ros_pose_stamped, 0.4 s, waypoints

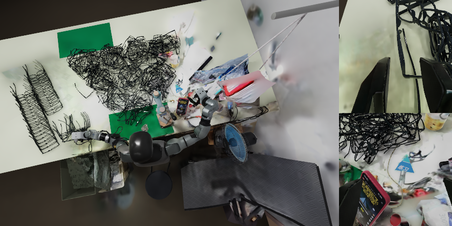R 312 -336 266, 68 43 -59, 51 -86 -3, 82. L 180 569 73, -1 89 -46, 100 -3 -8, 28. Camera 77 -130 1133, 16 -3 -99, -18 -98 0
right_pose: {position: {x: 0.3124, y: -0.3358, z: 0.2658}, orientation: {x: -0.862, y: -0.232, z: -0.430, w: 0.133}}
right_gripper: {position: 0.0818}
left_pose: {position: {x: 0.1796, y: 0.5688, z: 0.0727}, orientation: {x: -0.627, y: -0.583, z: -0.347, w: 0.385}}
left_gripper: {position: 0.0283}

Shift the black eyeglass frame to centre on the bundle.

right_pose: {position: {x: 0.3124, y: -0.3357, z: 0.2660}, orientation: {x: -0.862, y: -0.232, z: -0.430, w: 0.133}}
left_pose: {position: {x: 0.1788, y: 0.5803, z: 0.0526}, orientation: {x: -0.617, y: -0.603, z: -0.351, w: 0.365}}
left_gripper: {position: 0.0280}
